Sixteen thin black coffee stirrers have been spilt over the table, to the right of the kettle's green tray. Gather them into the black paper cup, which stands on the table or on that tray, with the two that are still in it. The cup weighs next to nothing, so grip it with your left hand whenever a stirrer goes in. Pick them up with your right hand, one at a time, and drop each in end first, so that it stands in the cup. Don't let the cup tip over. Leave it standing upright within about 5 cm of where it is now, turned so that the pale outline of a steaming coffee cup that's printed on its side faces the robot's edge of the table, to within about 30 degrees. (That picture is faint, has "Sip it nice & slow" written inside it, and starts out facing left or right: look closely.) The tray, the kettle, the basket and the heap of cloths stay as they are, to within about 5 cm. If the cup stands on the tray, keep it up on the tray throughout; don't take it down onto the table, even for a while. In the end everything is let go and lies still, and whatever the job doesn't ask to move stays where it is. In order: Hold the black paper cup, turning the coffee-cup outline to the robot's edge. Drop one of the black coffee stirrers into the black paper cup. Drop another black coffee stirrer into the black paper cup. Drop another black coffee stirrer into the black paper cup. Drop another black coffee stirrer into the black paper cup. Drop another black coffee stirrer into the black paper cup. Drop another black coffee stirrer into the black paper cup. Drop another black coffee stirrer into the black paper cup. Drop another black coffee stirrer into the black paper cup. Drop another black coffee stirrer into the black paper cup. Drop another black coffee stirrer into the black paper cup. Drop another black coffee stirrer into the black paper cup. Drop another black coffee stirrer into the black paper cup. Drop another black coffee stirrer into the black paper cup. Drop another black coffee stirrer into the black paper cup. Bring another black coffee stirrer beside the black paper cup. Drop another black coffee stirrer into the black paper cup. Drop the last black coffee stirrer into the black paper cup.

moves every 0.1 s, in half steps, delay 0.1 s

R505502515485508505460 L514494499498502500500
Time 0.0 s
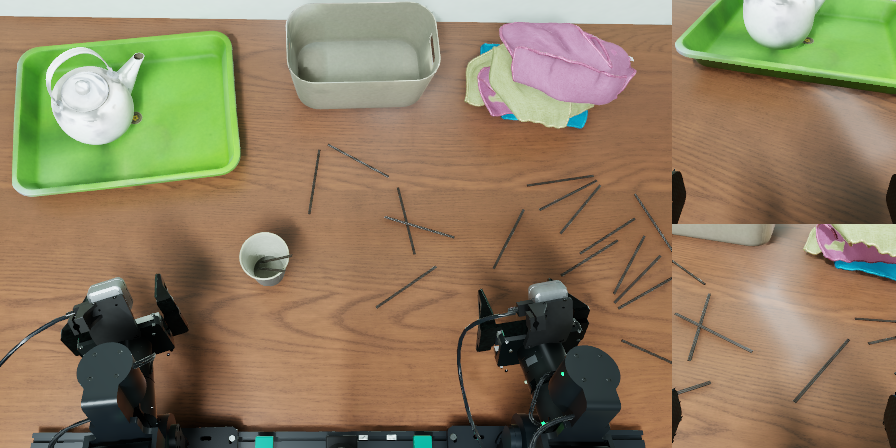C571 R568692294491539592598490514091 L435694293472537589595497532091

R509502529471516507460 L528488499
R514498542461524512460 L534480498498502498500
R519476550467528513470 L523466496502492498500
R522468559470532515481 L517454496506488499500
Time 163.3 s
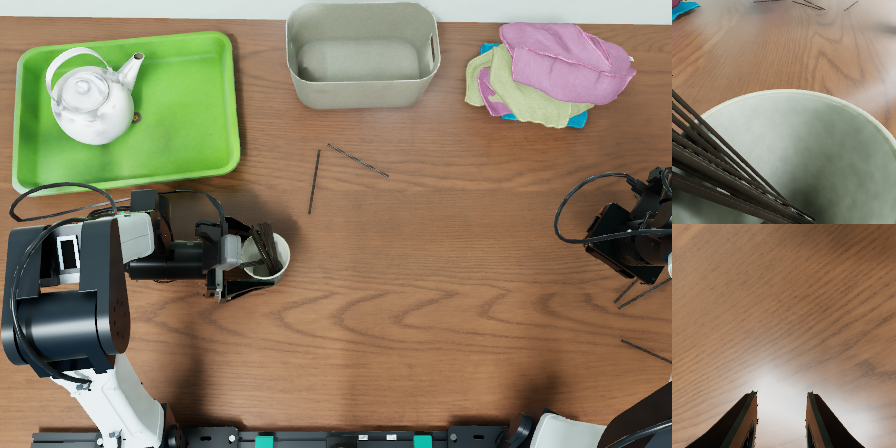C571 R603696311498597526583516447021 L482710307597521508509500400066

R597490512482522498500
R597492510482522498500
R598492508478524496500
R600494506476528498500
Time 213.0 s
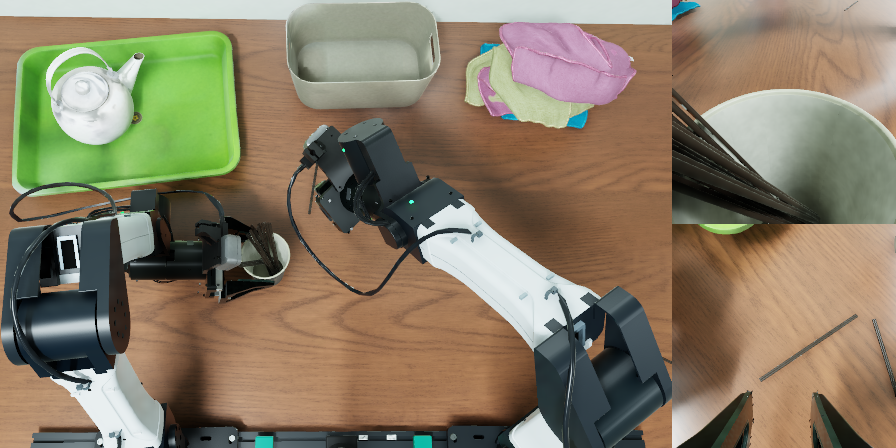C571 R502695335455578544567497574025 L482710307597521508509500400066

R508478579493470487500
R510484579490468485500
R512490580486468482500
R502488561495474491500
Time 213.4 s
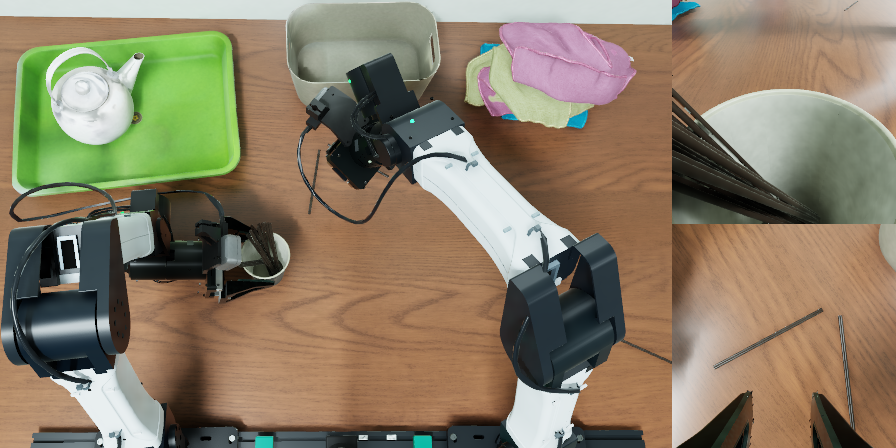C571 R507696347462588528559500581025 L482710307597521508509500400066

R503496553502478496500
R504500541500480498500
R502498536502484500500
R503512526502488502500
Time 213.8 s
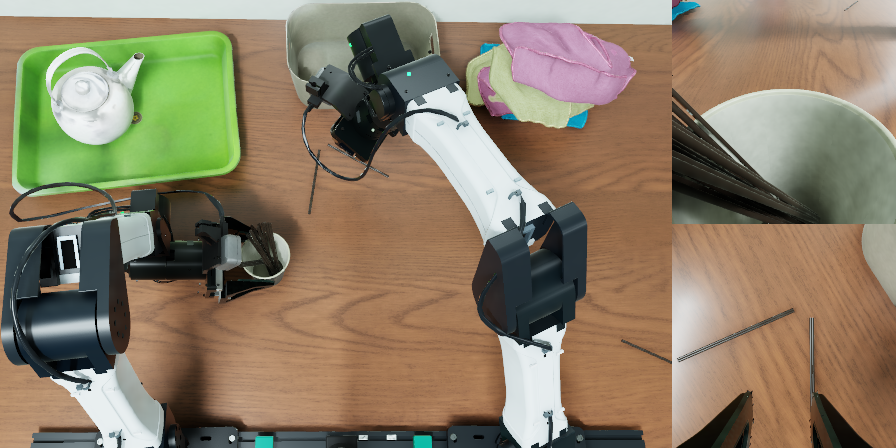C571 R509697355466591522553500585025 L482710307597521508509500400066

R501518514502490504500
R497518512503492506500
R499518508501492506500
R502526498498494504500
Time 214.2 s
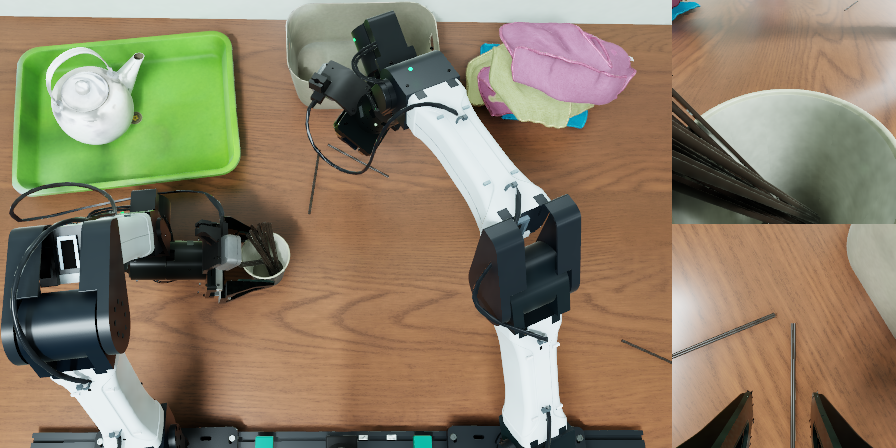C571 R510700358466591523551498586025 L482710307597521508509500400066

R500524498498494504500
R498526498496494504500
R500524498498494504500
R500526500498494504500
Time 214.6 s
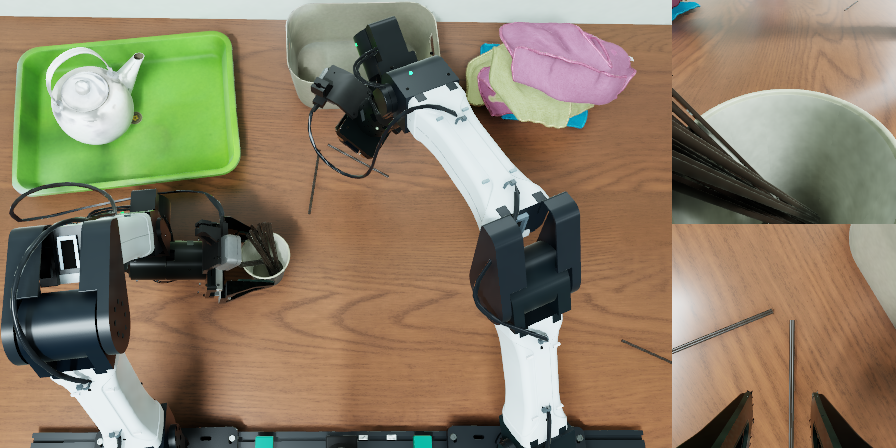C571 R511703358466591523551497586025 L482710307597521508509500400066

R500524498496494504500
R498516498496494504500
R496512498498494504500
R496508498497494506500
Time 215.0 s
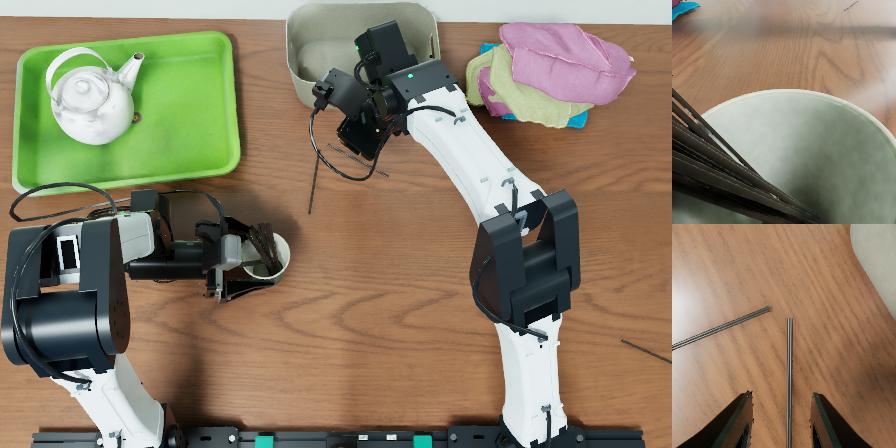C571 R511705358466591523551498586025 L482710307597521508509500400066

R496508498497494506500
R496508498498494504500
R496508498498494504500
R496506498
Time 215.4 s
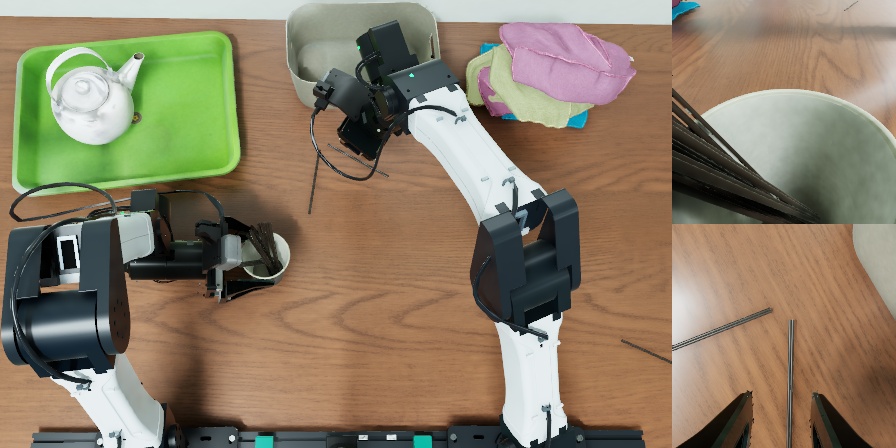C571 R511705358464591522550499587025 L482710307597521508509500400066

R498504498
hold
hold
hold
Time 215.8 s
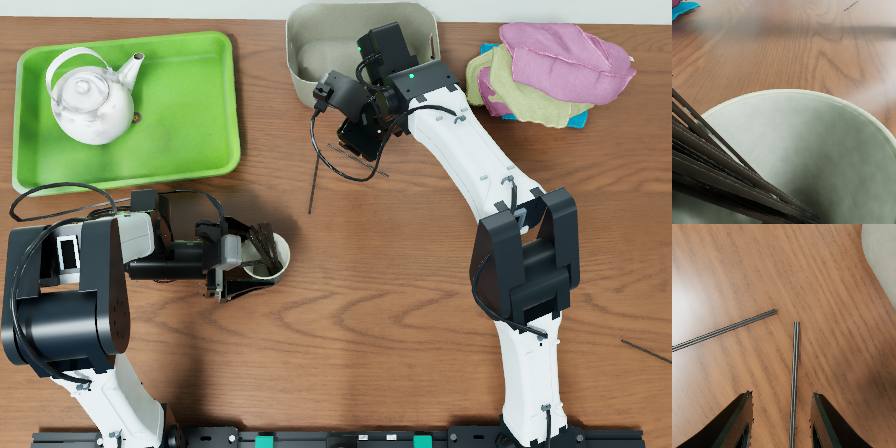C571 R511706358463591520548500588025 L482710307597521508509500400066

hold
R494526515
R487548527
R487554529
R487542525
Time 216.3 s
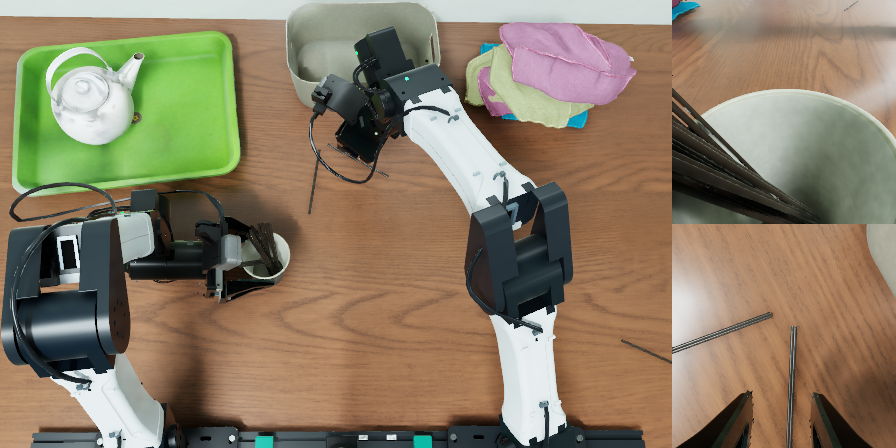C571 R510712359464591519548501588025 L482710307597521508509500400066

R487518525508502503500
R490506523510502503500
R493504511
R498518502
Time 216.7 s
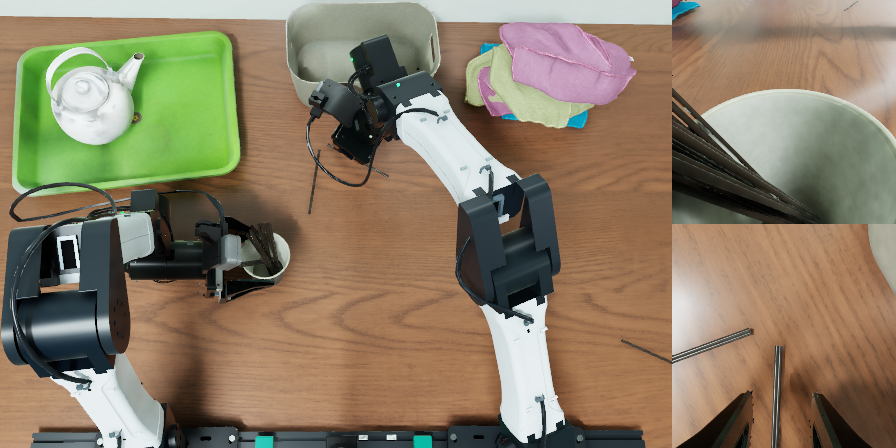C571 R509718362463590521548499588025 L482710307597521508509500400066

R498526498
R498528496
R500520496
R498516496
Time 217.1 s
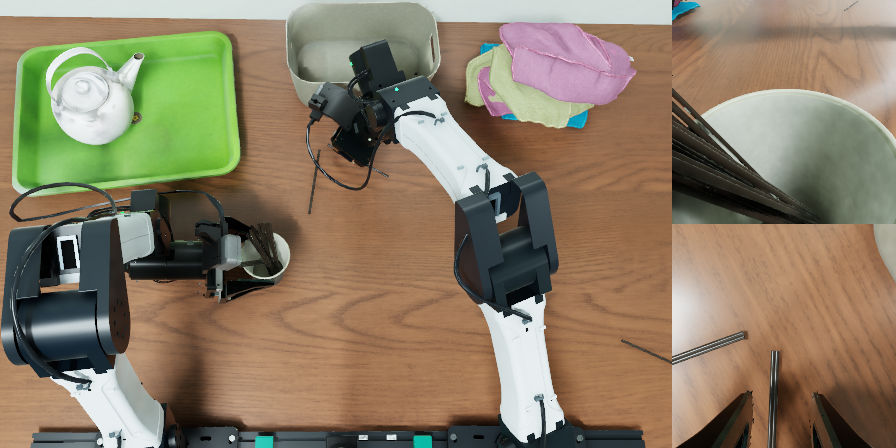C571 R509721362463590521548499588025 L482710307597521508509500400066

R498516498
R498516498
R498514496
R498512496496502498500
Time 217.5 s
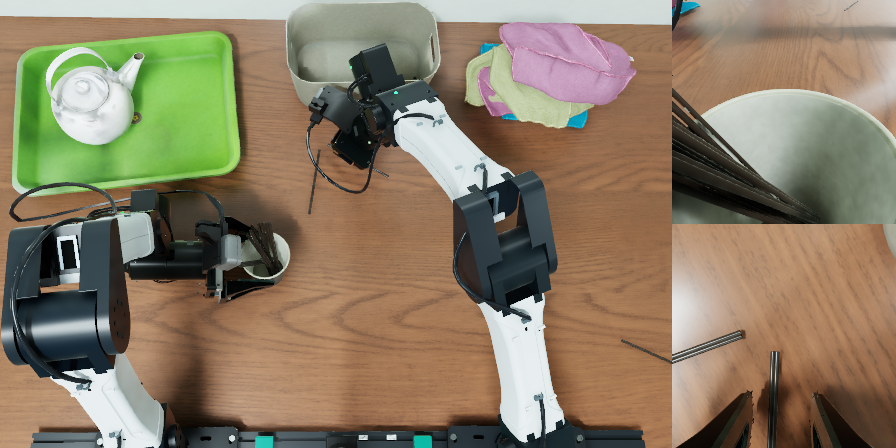C571 R509723362463590521548499588025 L482710307597521508509500400066

R498510496
R498508498
hold
hold
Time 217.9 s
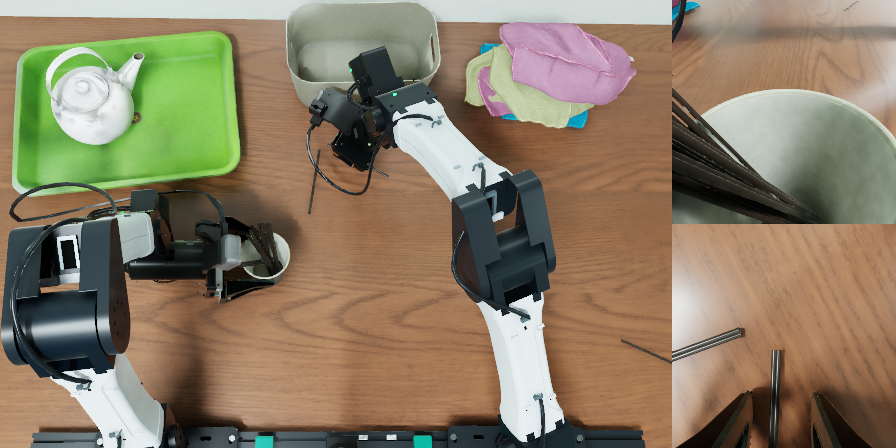C571 R509724362463591520548500588025 L482710307597521508509500400066

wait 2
R498504500
R498508500
R500508500
R502506500
R502508500
R502506500
R502506500
R502506500
R502506500
R502506502
R502506502
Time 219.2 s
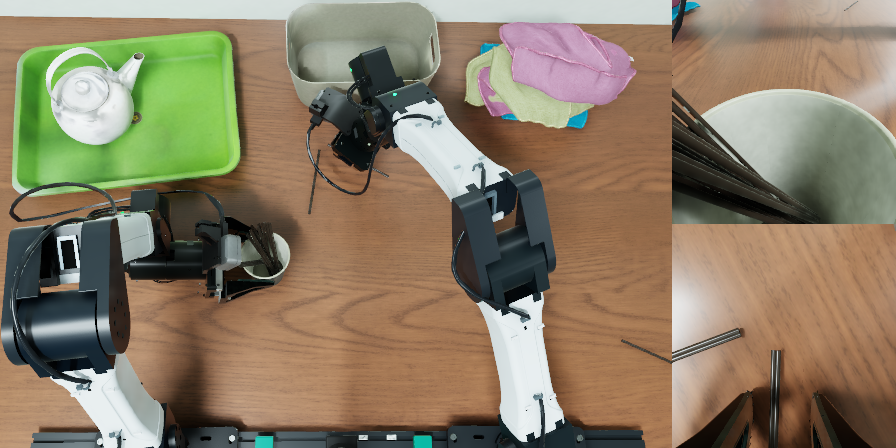C571 R509724362463591520549500587025 L482710307597521508509500400066

R502506500
R502506500
R502506500
R502506500
R502506500500500498474
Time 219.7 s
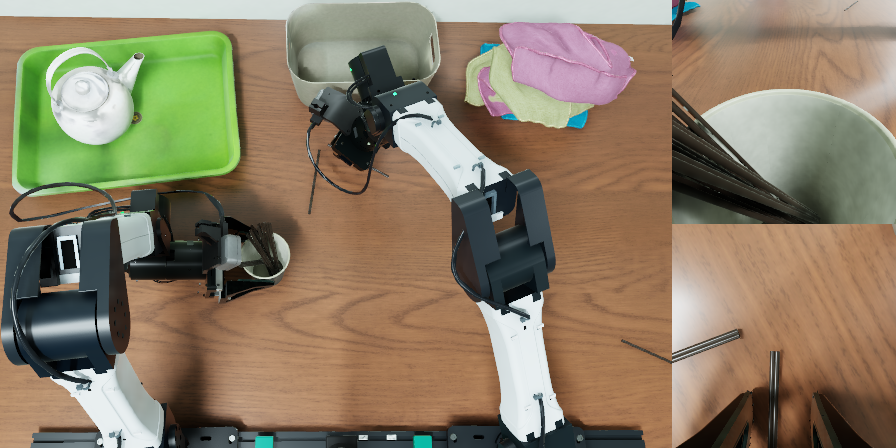C571 R509724362463591520549500587025 L482710307597521508509500400066

R500506498500500500474
R504506500500500498492
R504506500
R504506500
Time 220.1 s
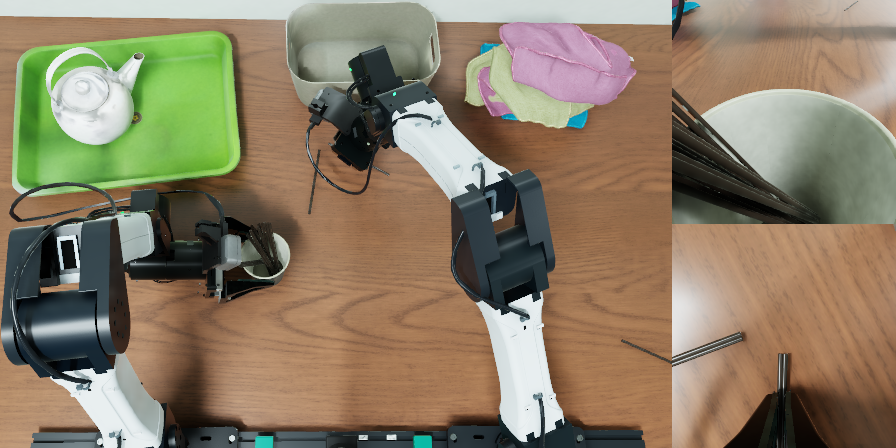C571 R509724362462590520549501587002 L482710307597521508509500400066

R504506500
R504506498
R502506498
R504506498
R504506498
R504506500
R504506498
R502506498
R502506498
R504506500
R504506500
R504506498
R502506498
R502506498
R502484500
R500464500502500498498
R500424502511504509498
R495382506524508523498
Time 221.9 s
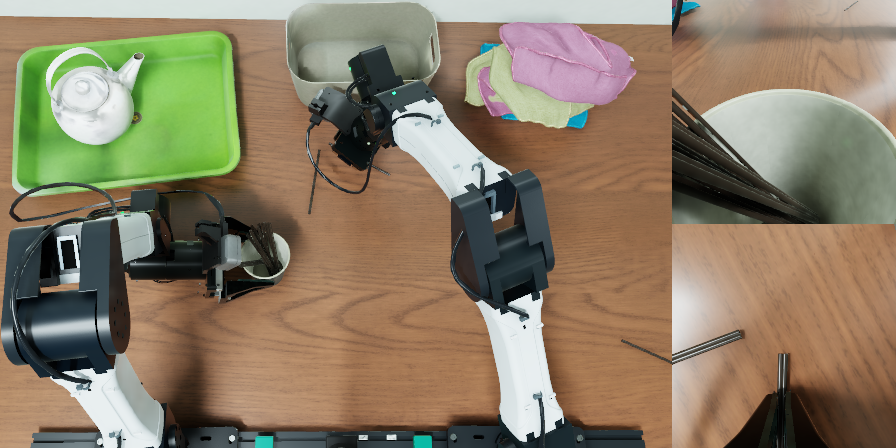C571 R509724362463591520549501587002 L482710307597521508509500400066

R482348480531512533498
R476352479527508531498
R463330466528508537498
R462362474523504533498
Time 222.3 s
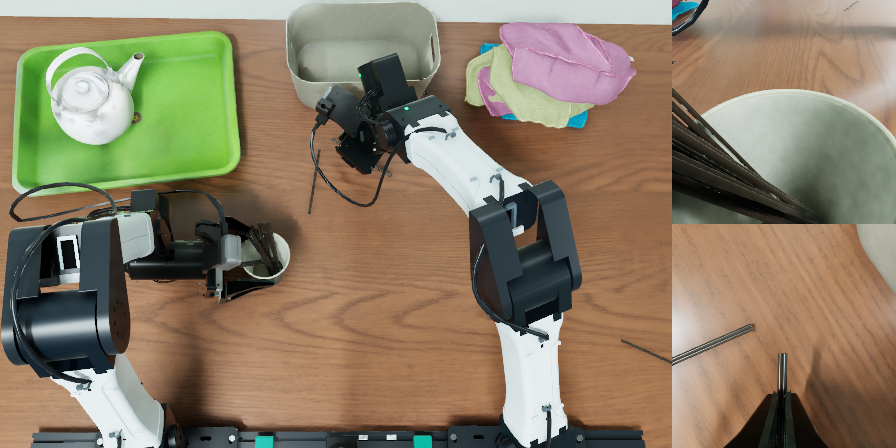C571 R510716361459585532555495584002 L482710307597521508509500400066

R449362444522504537498
R435350431530504543498
R444366436522502537498
R441358430524504539498
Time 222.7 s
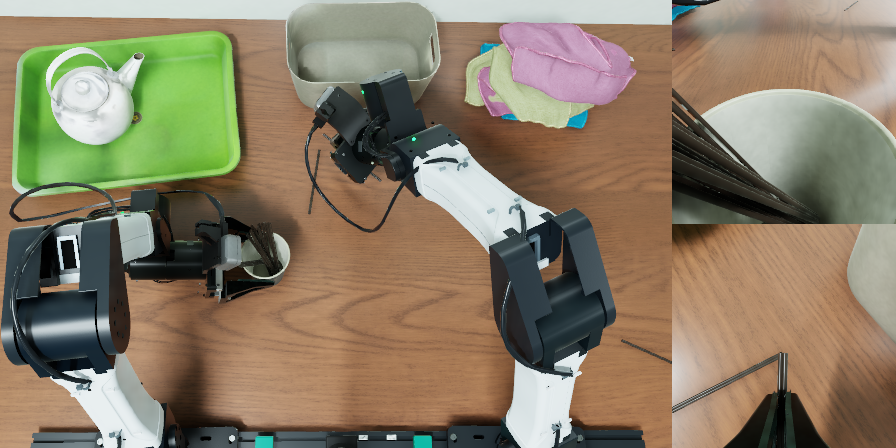C571 R505705354450575544559492580002 L482710307597521508509500400066

R442362424530508543498
R441372409528508543498
R443378410526508541498
R456388423524510537498
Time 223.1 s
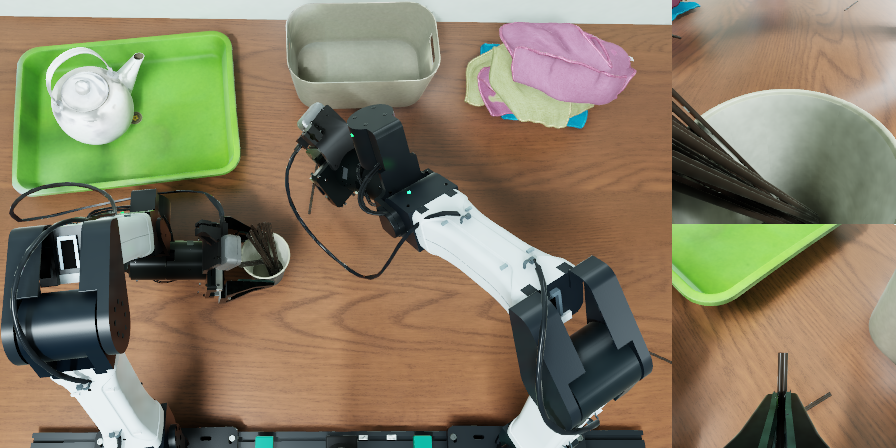C571 R495692344440557556563491577002 L482710307597521508509500400066

R461400426524510537498
R461404426524510537498
R462408422526512539498
R462410420528512539498
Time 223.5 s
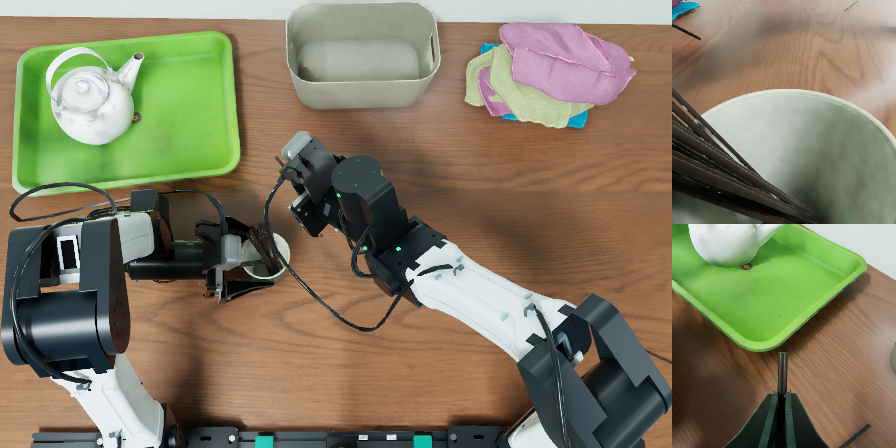C571 R487685333435540565568492573002 L482710307597521508509500400066

R466416420530514541498
R468422420532516544498
R475436429531516546498
R480460440528518541498
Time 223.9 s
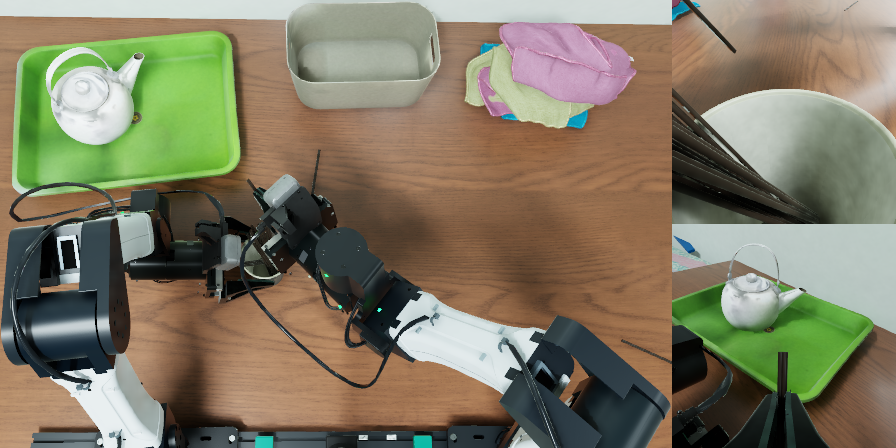C571 R479675320433511573573494568002 L482710307597521508509500400066

R490500457515516526498
R494512465509512513498
R502516478505506509498
R508522485505502507498
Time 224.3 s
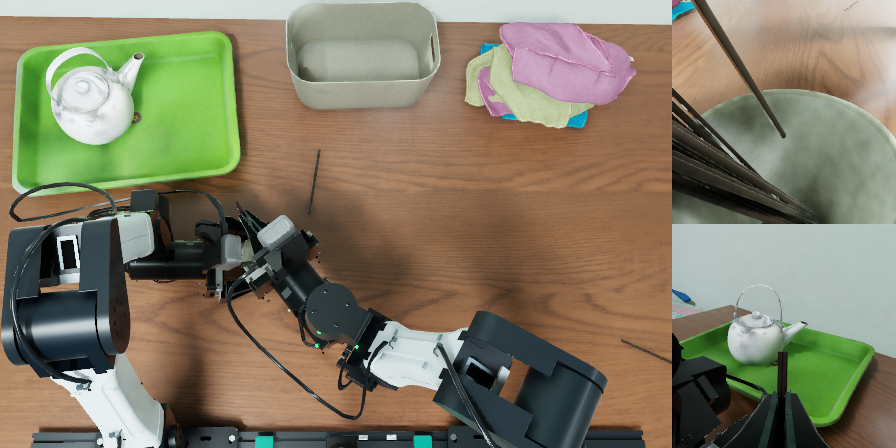C571 R475678313438495578578498562002 L482710307597521508509500400066

R509536487
R510540485
R507526487504494502498
R505510486504494504498
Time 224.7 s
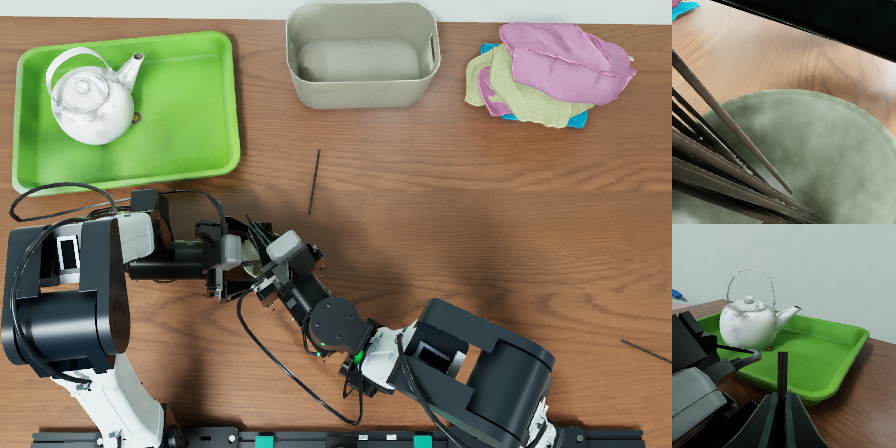C571 R478689313440494580580499560002 L482710307597521508509500400066

R501486490504494504524
R497474492506494505524
R495466491505494507516
R495466491505494507500
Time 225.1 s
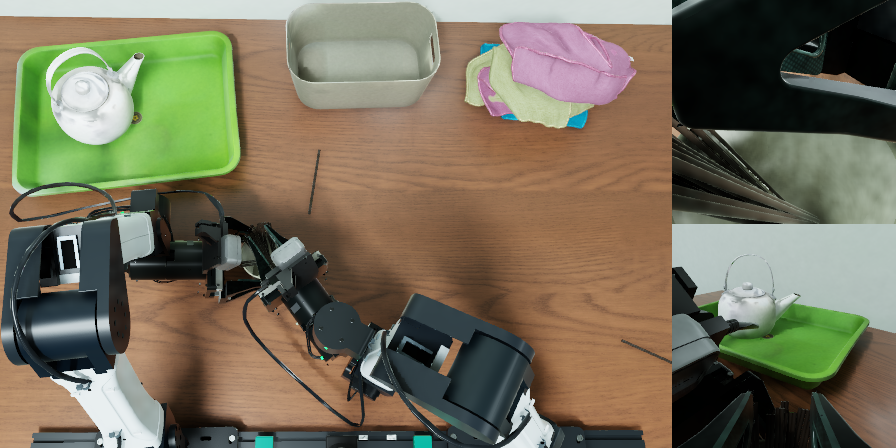C571 R479693312440495580580498560025 L482710307597521508509500400066

R497466492505494507500
R497466492505494507500
R510466499492502503500
R525466507476512500500
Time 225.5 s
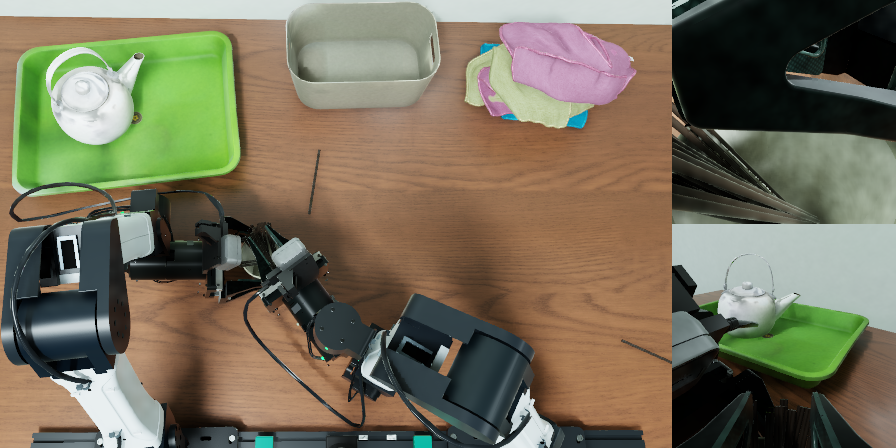C571 R479693312440497580580498560025 L482710307597521508509500400066

R536460518468520501500
R541456526465526508500
R540462538465530508500
R535456552465534510500
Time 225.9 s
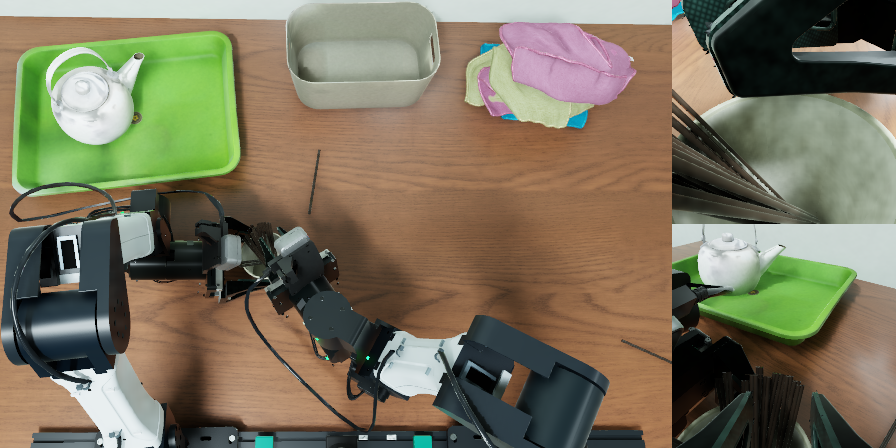C571 R484695312447521582584499554025 L482710307597521508509500400066

R526444563466534515500
R519438566468534517500
R515442570470534517500
R511446571470534515500
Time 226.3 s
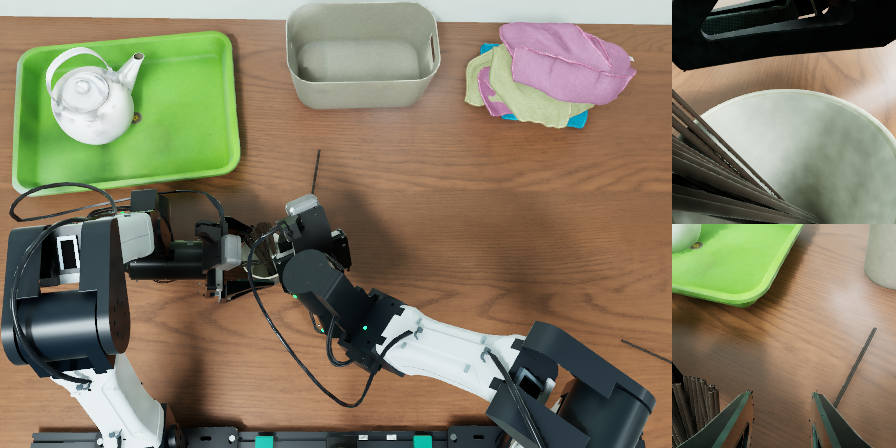C571 R490697320464545582592502539025 L482710307597521508509500400066

R506450573469532513500
R502462573467532511500
R499482570465530508500
R497492568463530508500
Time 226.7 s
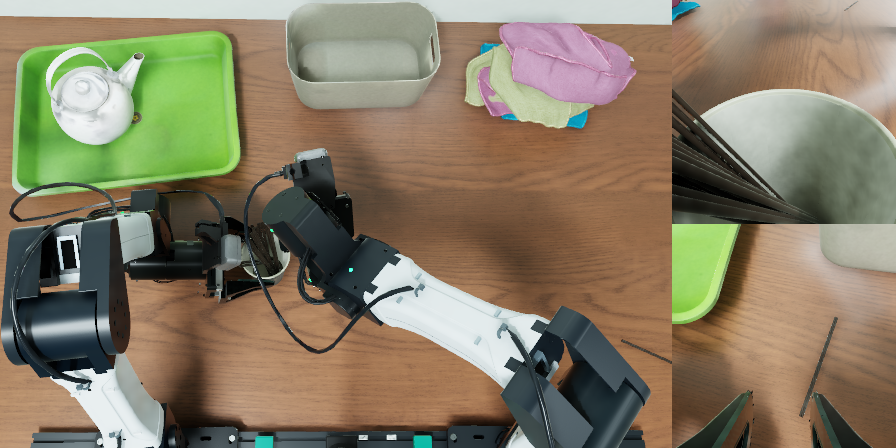C571 R494693331481563575598504521025 L482710307597521508509500400066

R497492568463530506500
R495490566465530506500
R494492562465530506500
R492496557465530504500
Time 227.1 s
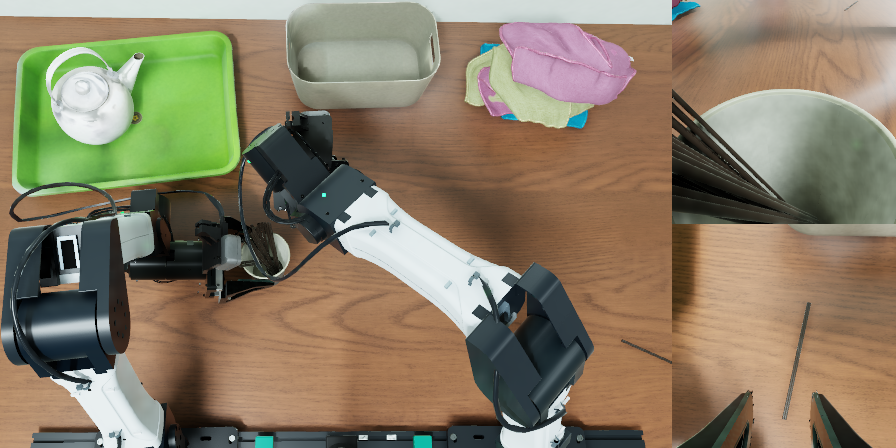C571 R496695340496580560600501505025 L482710307597521508509500400066

R494506558469528505500
R496516558475524507500
R498512542485518508500
R499516528495512508500
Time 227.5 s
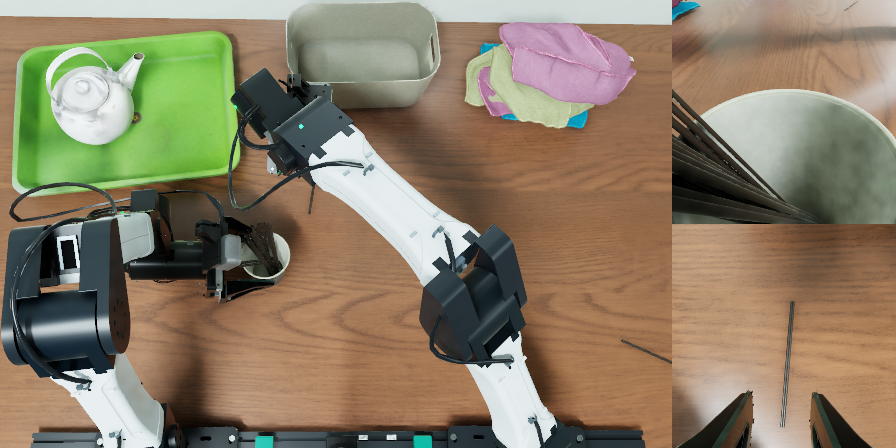C571 R497698348506590543600497492025 L482710307597521508509500400066

R500516516501506508500
R501518512501504506500
R512526503
R512518505
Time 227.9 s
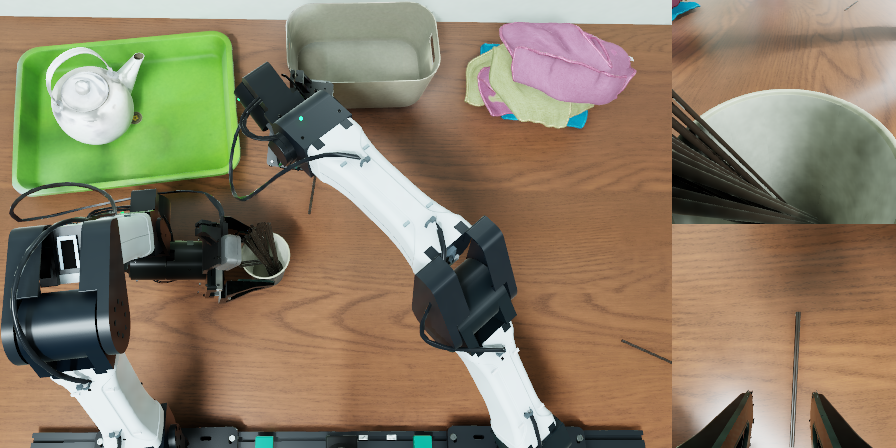C571 R496701351505590542599500489025 L482710307597521508509500400066

R512518505
R510516505
R512518503
R510516505
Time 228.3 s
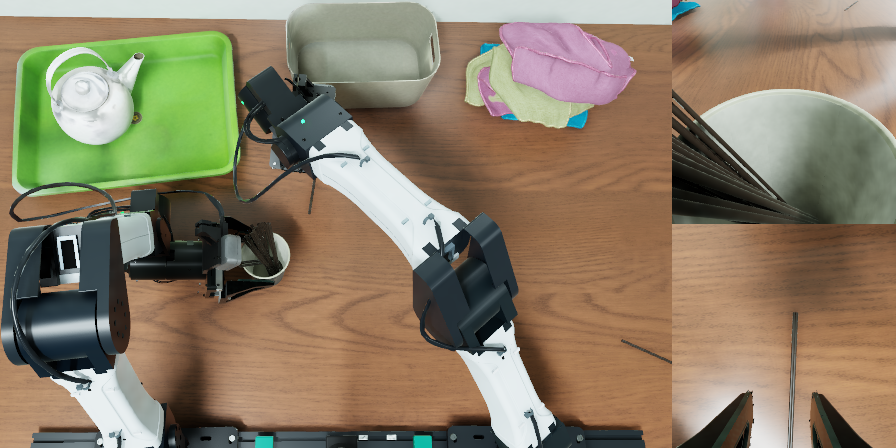C571 R497704351505591542599500489025 L482710307597521508509500400066

R510512503
R508504503
R508502503
R508500503
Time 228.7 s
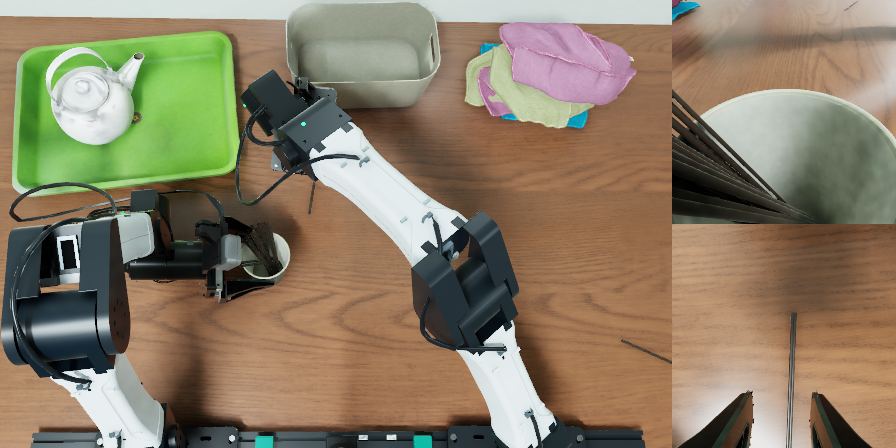C571 R497706351505591542599500488025 L482710307597521508509500400066

R508500503
R508500503
R506498505
R502496502
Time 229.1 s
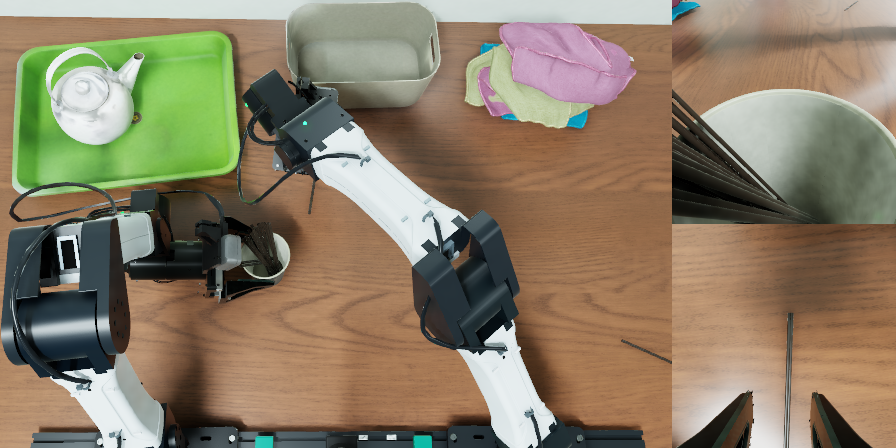C571 R498706351505591541599500488025 L482710307597521508509500400066

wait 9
R502520518
R505542533
R506552539
R509566527
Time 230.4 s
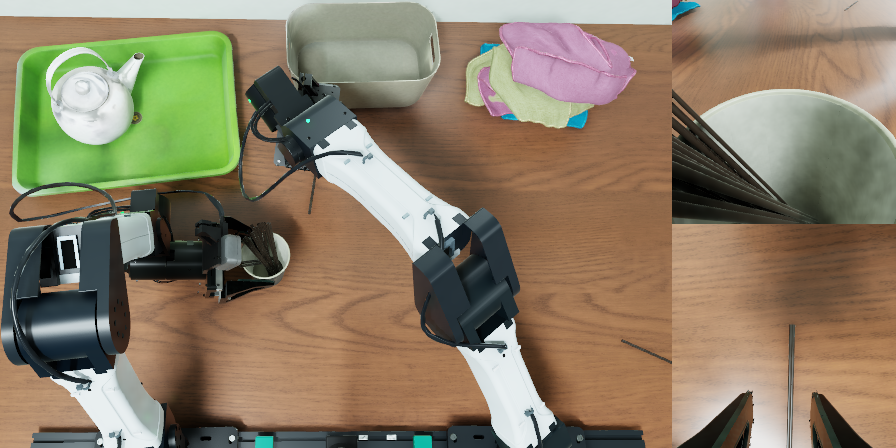C571 R498708354504590543599502487025 L482710307597521508509500400066

R502562516
R499554508
R504550498496496496500
R509558493495498493500
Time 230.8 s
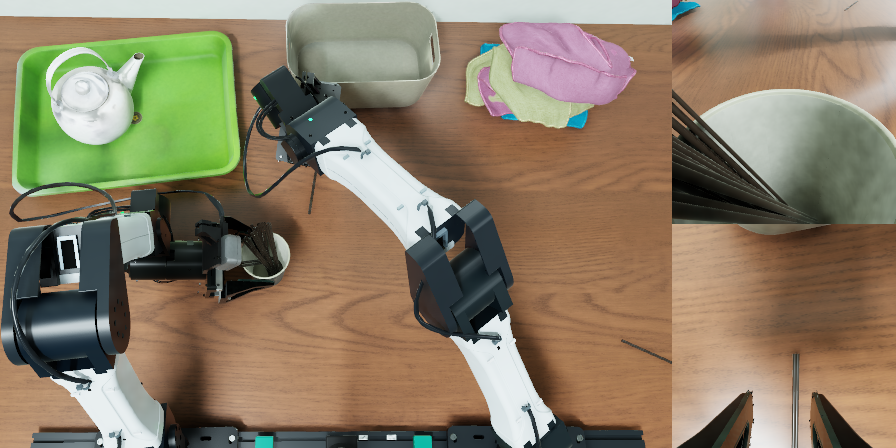C571 R498713358503589545599504486025 L482710307597521508509500400066

R509560491493498493500
R509558493493498493500
R509552493493498493500
R509550491493498493500
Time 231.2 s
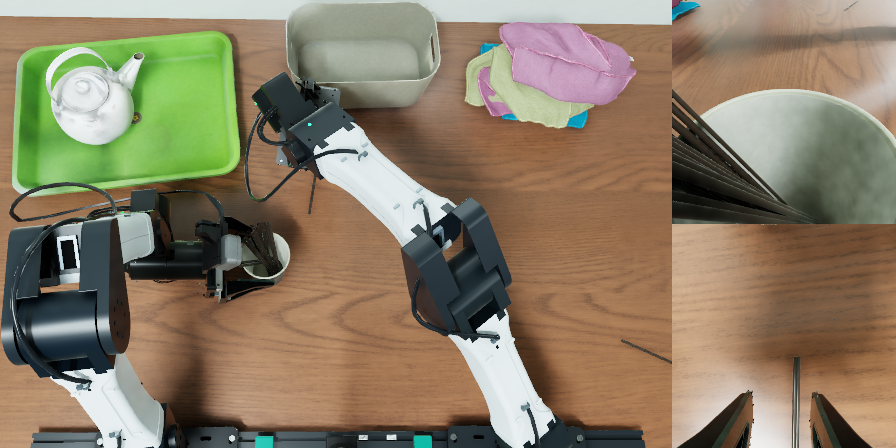C571 R498716358503590544599504486025 L482710307597521508509500400066

R509552491495498493500
R509550491495498493500
R511548489493498493500
R511544491493498493500
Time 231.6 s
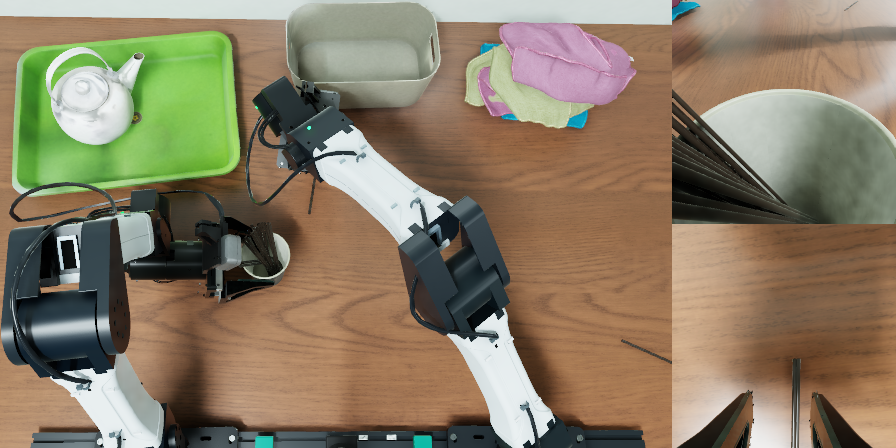C571 R498719358503590544599503486025 L482710307597521508509500400066

R509542491493498493500
R509542491493498493500
R509540493495498493500
R509536493495498493500
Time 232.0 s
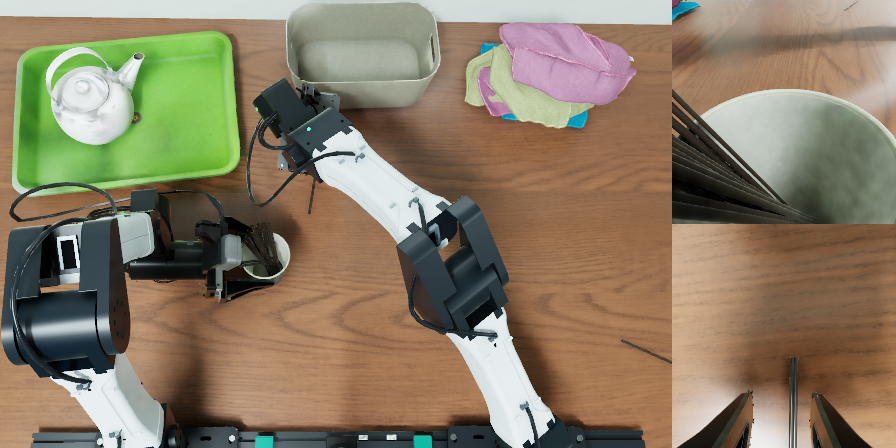C571 R498720358503590544599503486025 L482710307597521508509500400066

R509534493495498493500
R509530493494498495500
R507520495
R504506500
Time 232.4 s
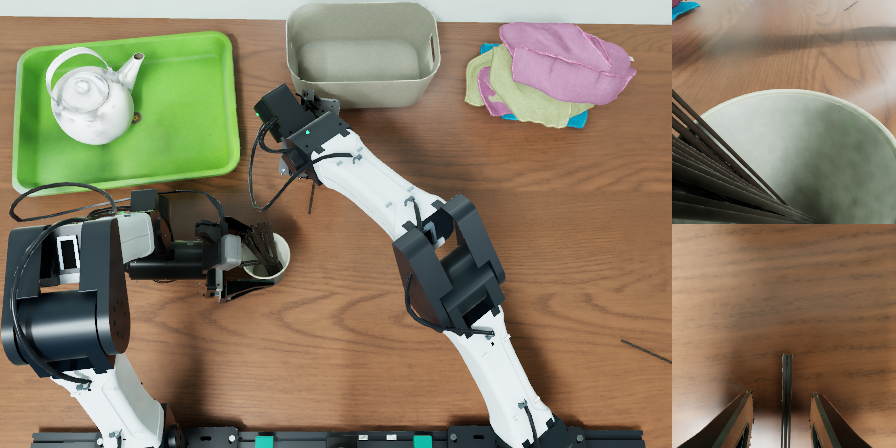C571 R499724357505591541599500487025 L482710307597521508509500400066

hold
hold
R500502500
R498506500
